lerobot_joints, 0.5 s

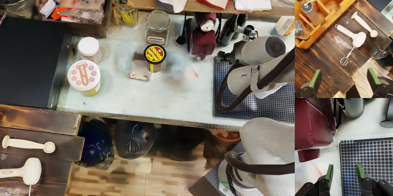R joints -112 13 61 -159 -26 187 24, 363 -600 85, 40 -12 -91, -72 -66 -23, 51. L joints 5 -62 5 -159 0 127 11, 354 354 406, 50 0 -87, -1 -100 0, 91. Camera 145 32 1100, 28 -24 -93, -65 -76 0
{"right_j1.pos": -111.6, "right_j2.pos": 13.3, "right_j3.pos": 60.5, "right_j4.pos": -159.5, "right_j5.pos": -25.8, "right_j6.pos": 187.0, "right_j7.pos": 24.2, "right_grip.pos": 56, "left_j1.pos": 4.9, "left_j2.pos": -62.4, "left_j3.pos": 5.3, "left_j4.pos": -159.5, "left_j5.pos": 0.4, "left_j6.pos": 126.8, "left_j7.pos": 10.8, "left_grip.pos": 100}

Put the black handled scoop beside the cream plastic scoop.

{"right_j1.pos": -117.7, "right_j2.pos": 20.5, "right_j3.pos": 55.1, "right_j4.pos": -152.9, "right_j5.pos": -26.7, "right_j6.pos": 187.2, "right_j7.pos": 21.8, "right_grip.pos": 55, "left_j1.pos": 4.9, "left_j2.pos": -62.4, "left_j3.pos": 5.3, "left_j4.pos": -159.5, "left_j5.pos": 0.4, "left_j6.pos": 126.8, "left_j7.pos": 10.8, "left_grip.pos": 100}
